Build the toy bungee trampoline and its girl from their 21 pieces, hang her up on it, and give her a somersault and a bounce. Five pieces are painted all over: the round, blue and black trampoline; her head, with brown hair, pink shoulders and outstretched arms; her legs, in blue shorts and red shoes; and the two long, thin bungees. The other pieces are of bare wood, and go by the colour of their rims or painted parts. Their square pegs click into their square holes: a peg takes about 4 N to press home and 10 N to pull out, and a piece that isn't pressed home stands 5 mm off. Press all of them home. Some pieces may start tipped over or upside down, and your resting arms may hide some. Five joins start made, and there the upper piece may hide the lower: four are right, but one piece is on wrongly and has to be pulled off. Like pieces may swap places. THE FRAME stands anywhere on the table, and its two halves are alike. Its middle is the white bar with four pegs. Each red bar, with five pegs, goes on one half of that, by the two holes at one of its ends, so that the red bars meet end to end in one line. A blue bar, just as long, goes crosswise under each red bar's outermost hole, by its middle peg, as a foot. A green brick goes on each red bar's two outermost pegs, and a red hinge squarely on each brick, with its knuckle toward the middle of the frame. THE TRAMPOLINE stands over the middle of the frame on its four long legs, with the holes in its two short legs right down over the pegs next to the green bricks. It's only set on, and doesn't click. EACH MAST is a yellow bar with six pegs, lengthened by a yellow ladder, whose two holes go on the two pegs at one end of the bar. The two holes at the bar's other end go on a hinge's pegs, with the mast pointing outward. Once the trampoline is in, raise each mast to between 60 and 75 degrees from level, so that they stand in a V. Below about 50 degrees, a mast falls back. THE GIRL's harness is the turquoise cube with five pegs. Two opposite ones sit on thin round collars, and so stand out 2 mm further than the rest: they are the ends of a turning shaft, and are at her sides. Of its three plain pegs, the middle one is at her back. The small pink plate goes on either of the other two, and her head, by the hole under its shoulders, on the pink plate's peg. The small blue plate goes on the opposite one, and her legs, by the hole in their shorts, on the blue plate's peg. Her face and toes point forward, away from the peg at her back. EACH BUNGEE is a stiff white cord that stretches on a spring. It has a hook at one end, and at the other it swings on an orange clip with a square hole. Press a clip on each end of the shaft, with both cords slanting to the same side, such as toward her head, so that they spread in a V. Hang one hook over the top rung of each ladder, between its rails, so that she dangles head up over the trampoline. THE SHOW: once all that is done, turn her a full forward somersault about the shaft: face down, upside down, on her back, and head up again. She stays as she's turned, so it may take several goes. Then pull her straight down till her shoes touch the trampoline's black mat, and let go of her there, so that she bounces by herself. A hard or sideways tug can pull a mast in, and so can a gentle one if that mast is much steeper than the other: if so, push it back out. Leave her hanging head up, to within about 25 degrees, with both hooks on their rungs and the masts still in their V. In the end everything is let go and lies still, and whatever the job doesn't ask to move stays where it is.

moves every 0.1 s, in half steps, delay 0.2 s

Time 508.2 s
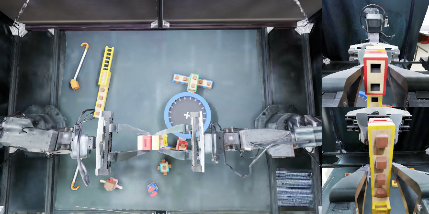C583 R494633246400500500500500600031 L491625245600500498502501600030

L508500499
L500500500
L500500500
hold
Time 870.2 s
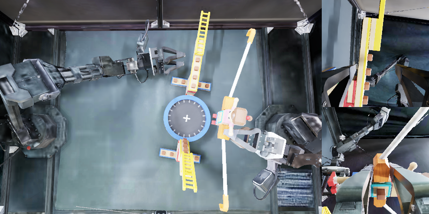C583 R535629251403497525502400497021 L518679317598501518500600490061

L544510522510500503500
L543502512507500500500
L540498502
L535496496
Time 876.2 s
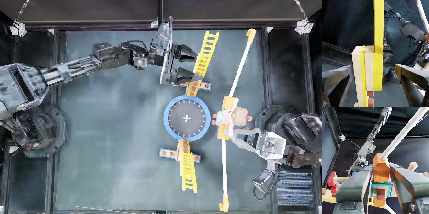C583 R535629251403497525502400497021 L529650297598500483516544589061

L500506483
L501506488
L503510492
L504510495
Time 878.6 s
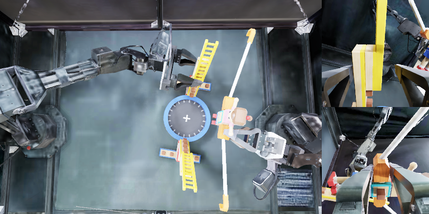C583 R535629251403497525502400497021 L529650294598500483516540590061

hold
hold
L478504516
L461506526
L453504530
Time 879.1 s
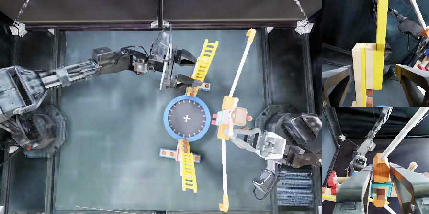C583 R535629251403497525502400497021 L529651293598501482516540590061

L453494528
L459488515
L465488507
L471488506
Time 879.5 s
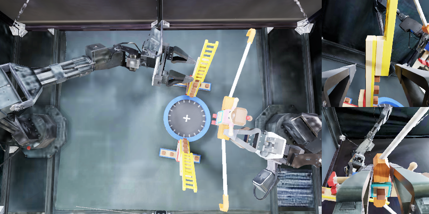C583 R535629251403497525502400497021 L522653297598501482516541590061

L475490507
L476490510
L477490508
L475490507
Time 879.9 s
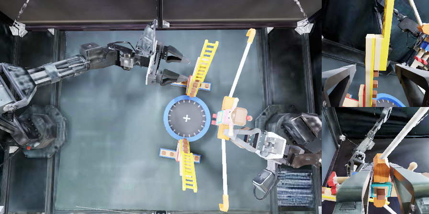C583 R535629251403497525502400497021 L518653298598501482516542590061

L478490506
L485490507
L491492506
L494492505
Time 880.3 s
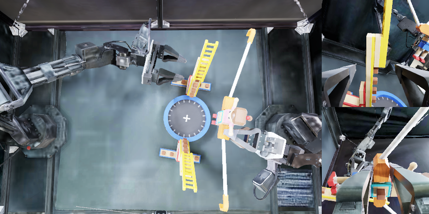C583 R535629251403497525502400497021 L516653298598501482516542589061

L493492503
L493492503
L493492503
L495490504
L495490504
L495492504
L495494504
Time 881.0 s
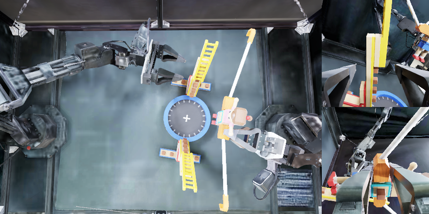C583 R535629251403497525502400497021 L515653298598501482516541590061

L495494504
L496494505
L496494505
L496496502
L496498505
L498496503
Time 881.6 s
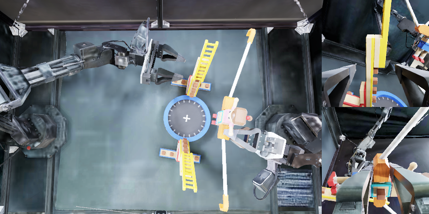C583 R535629251403497525502400497021 L515652299598501482516541590061

L498496503
L498496503
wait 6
R482502501 L471502506
R462504505502498501490 L443500513
R459504505 L440498518503500500500
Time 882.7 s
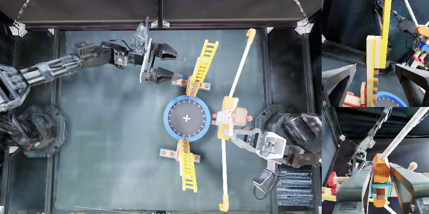C583 R535629251403497525502400498021 L514652299598501482516540590061

R455500507 L433500521
R452498505502496504490 L428502514
R456498505 L436502513
R457496508 L434504509
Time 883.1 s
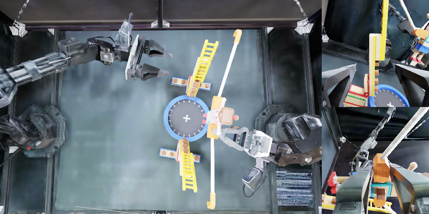C583 R528631252403497523502400497021 L503651302598501482516539591061

R454496506502498504490 L428506504
R459496505 L436506503
R477492508 L463506503
R490490503 L488508499
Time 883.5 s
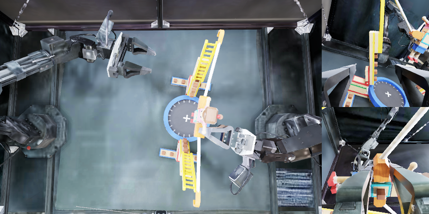C583 R521633252402497522502400496021 L492651303598500482516539591061

R496498502 L500506497
R498510503 L501506498
R499516504 L501506498
R501526506 L501504498
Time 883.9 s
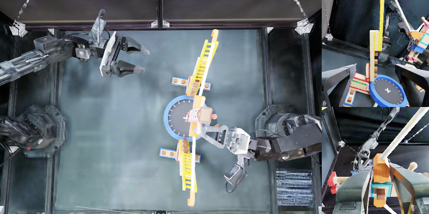C583 R518634252402496521503400495021 L487651304598500482516538591061

R503528507 L501506498
R503528507 L501506498
R503526507 L501506498
R503526507 L503504500
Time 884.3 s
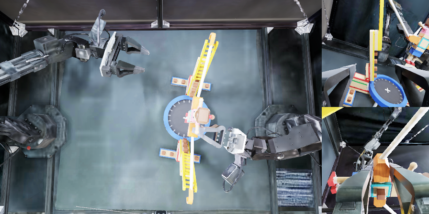C583 R517638252402496521503400496021 L487651304598500482516538591061

R504538508 L503504500
R503548507 L502504501
R503552507 L502504501
R504554508 L502504501
